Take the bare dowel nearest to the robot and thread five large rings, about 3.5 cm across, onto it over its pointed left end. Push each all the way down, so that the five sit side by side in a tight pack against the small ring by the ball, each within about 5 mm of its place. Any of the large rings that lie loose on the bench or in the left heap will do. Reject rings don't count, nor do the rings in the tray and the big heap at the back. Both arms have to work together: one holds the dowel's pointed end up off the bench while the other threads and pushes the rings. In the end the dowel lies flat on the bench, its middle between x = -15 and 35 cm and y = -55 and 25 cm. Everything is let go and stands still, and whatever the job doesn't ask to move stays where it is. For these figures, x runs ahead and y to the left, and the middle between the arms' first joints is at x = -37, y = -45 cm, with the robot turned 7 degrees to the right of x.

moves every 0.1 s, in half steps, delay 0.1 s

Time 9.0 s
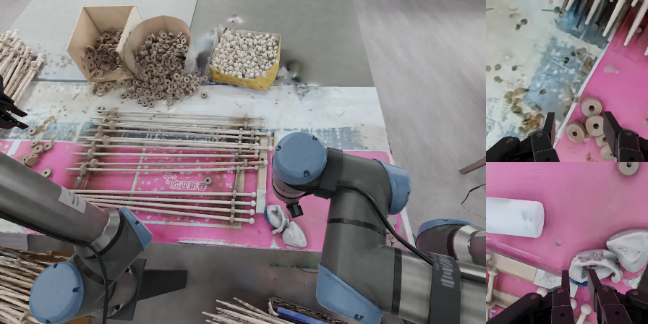C564 R522654300508599510526507404020 L302657372508599510538506408048

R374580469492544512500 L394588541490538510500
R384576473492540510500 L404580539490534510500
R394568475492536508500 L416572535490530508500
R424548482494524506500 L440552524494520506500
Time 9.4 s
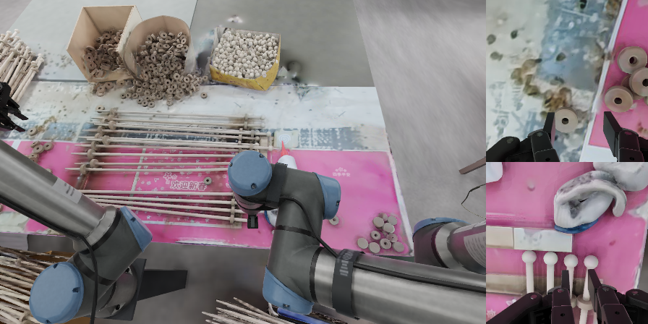C564 R500668295503600503500503400020 L283672379503600503516502401048

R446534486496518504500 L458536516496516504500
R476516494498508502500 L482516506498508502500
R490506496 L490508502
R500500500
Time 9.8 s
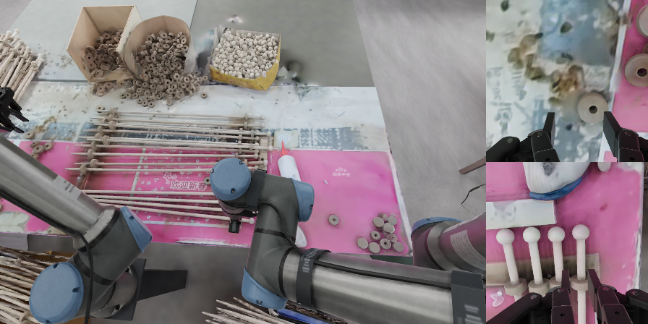C564 R491674293501600500489500401020 L276678382500600500507500400048

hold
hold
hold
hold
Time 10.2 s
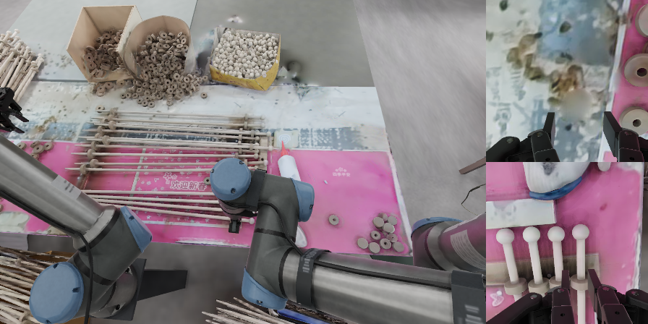C564 R491674293500600500489500401020 L276678382500600500507500400048

hold
L496496478
L492494452
L486490422
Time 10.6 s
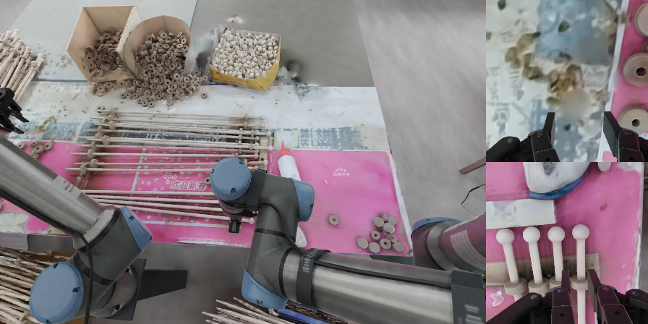C564 R491674293500600500489500401020 L276678380500600500507500400048

L483486412
L486488428
L492490450
L496494478
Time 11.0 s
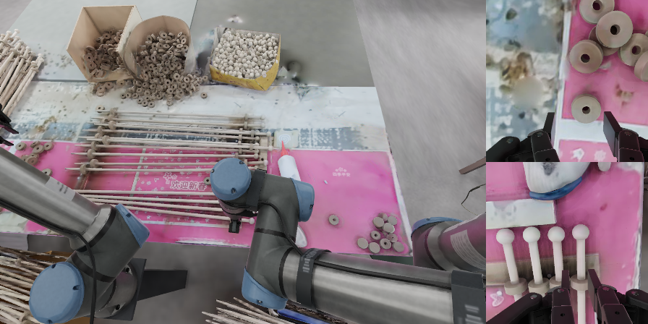C564 R491674293500600500489500401020 L273677366500600500507500400048

L498496490
hold
hold
R496522496 L500516500
R494544492 L500536500500498500500
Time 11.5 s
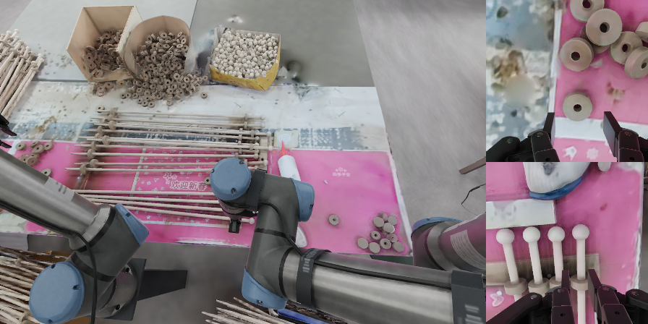C564 R491674293500600500489500401020 L273677364500600500507500400048

R494552490 L502546498
R496544492 L502540498
R498534496 L502530498
R498530498 L502528500
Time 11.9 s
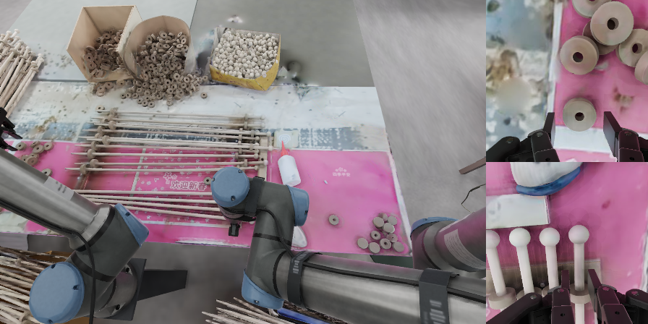C564 R490682291500600500489500401020 L273683364500600500508500400048

R498516498 L502518498500500500460
R500506498 L502512498500500500460
R500502498500500500480 L502504498500500500460
R500502500500500500480 L502502500500500500466
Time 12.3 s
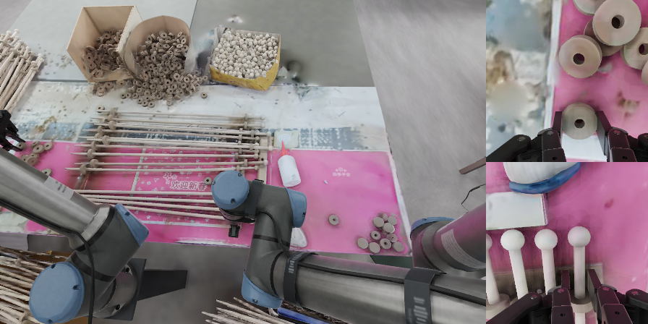C564 R490685291500600500489500401020 L273686364500600500508500400034

R498502500500500502480 L502502500500500500466
R500502500500500500490 L502502500500500500466
R500502500500500500490
R502500500500500500490
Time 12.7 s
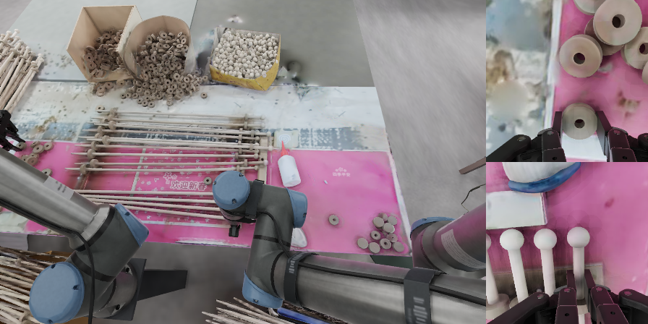C564 R489685291500600500489500401010 L273686364500600500508500400034

hold
hold
R500472500 L504470498500500498490
R500446500500500504490 L508440498500500496490
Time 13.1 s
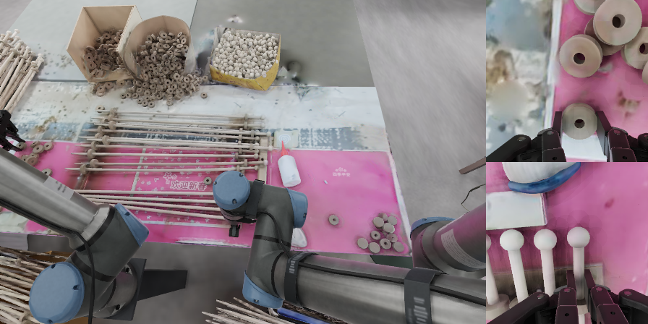C564 R490685291500600500489500401010 L273686364500600500508500400034

R508418508490498508490 L538400494502502476490
R520414516480498510490 L566386490502504458490
R536428528466496510490 L592392483502504440490
R544446534458496508490 L600408483502504436490
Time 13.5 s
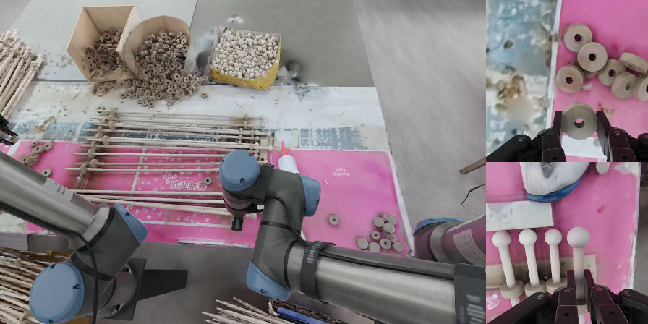C564 R492672293496600491491491401010 L282670363518598500506499400034

R552462538450496508490 L606420481502504432490
R552466538450496506490 L608422481502504430490
R554470538450496508490 L606422481502504430490
R552470540450494506490 L604422481502504430490
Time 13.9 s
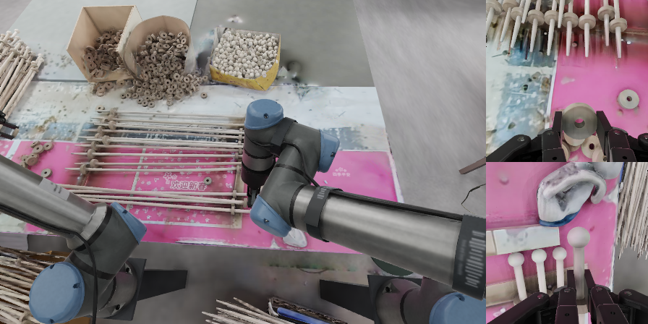C564 R502664299492592462494461408010 L301654359558581500503498400034

R552470540450494506490 L604422481502506432490
R552470540450494506490 L606422481502506432490
R554470540450496508490 L606420481502504432490
R554470540450496508490 L604420481500504430490
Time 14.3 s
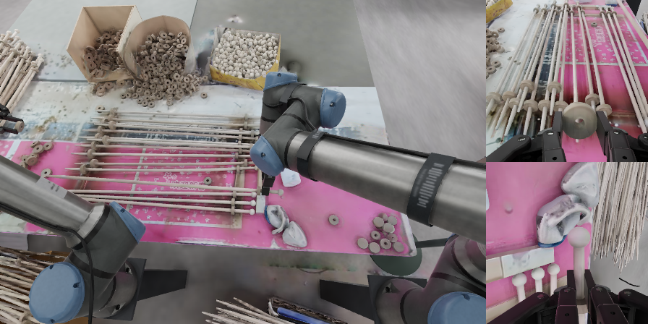C564 R512659306490575434499434425010 L321639356588548498498498400034

R552470540450496506490 L602430483500504440490
R552470542450494506490 L602442485502504448490
R554470542450494506490 L582470491502502470490
R554470542450494508490 L562486496502500486490
